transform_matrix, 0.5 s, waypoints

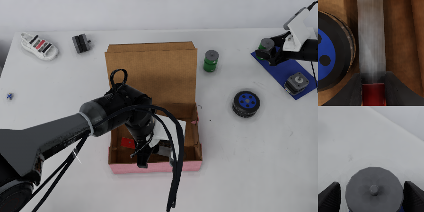R 581 -301 41, 58 58 -57, 71 -71 -1, 53. L 265 33 44, 0 -15 -99, -99 13 -2, 20. Camera 5 1 706, 49 2 -87, 1 -100 -2
right matrix: 0.407 0.707 0.578 0.581 0.401 -0.707 0.583 -0.301 0.821 -0.006 -0.571 0.041; gripper: 0.053
left matrix: -0.129 -0.992 0.004 0.265 -0.980 0.126 -0.155 0.033 0.153 -0.024 -0.988 0.044; gripper: 0.020

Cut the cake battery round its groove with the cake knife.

right matrix: 0.406 0.702 0.585 0.571 0.398 -0.712 0.579 -0.311 0.823 -0.002 -0.569 0.064
left matrix: -0.137 -0.990 -0.016 0.262 -0.981 0.138 -0.137 0.039 0.138 -0.003 -0.990 0.024; gripper: 0.015
